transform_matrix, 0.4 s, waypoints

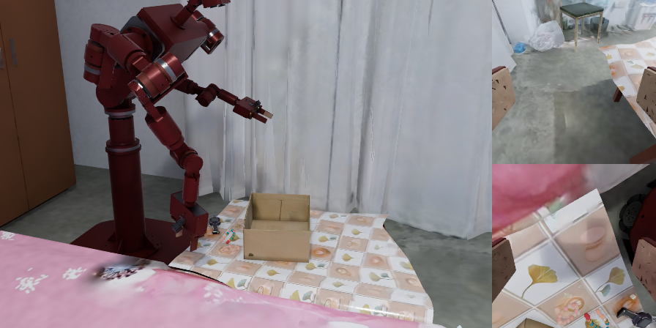R 281 -424 112, -18 12 -98, -85 48 22, 74. L 275 426 298, 92 0 -39, 0 -100 0, 74. Camera 959 -1740 905, -32 88 -34, 94 34 0
right matrix: -0.493 -0.851 -0.183 0.281 -0.870 0.478 0.120 -0.424 -0.015 0.218 -0.976 0.112; gripper: 0.074
left matrix: 0.388 -0.001 0.922 0.275 -0.001 -1.000 -0.001 0.426 0.922 0.000 -0.388 0.298; gripper: 0.074

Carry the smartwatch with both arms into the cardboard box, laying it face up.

right matrix: -0.027 -0.989 -0.144 0.271 -0.998 0.019 0.056 -0.288 -0.053 0.145 -0.988 0.066
left matrix: 0.387 0.000 0.922 0.276 0.000 -1.000 -0.001 0.425 0.922 0.001 -0.387 0.300
